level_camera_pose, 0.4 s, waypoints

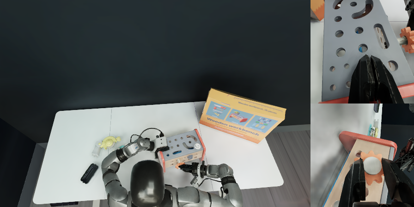R 114 1012 268, -90 39 21, -38 -92 9, 26. L 44 974 360, 80 59 9, 9 3 -100, 2. Camera 1140, -2 83 56, 100 2 0
R529753317410539521462408509026 L511743340580559509509503400002

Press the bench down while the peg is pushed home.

R527754320410538522462408508000 L509747340577564509511501401002
